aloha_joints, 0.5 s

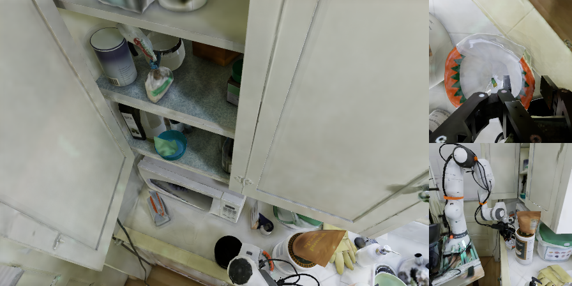R joints -8 9 -20 -158 -59 174 11, 356 -149 67, 9 -21 -97, -33 92 -23, 36. Camera 245 9 1252, 51 -6 -85, -11 -99 1
[-0.132, 0.150, -0.354, -2.764, -1.036, 3.045, 0.200, 0.42]

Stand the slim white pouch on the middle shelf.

[-0.132, 0.147, -0.346, -2.766, -1.023, 3.031, 0.185, 0.43]
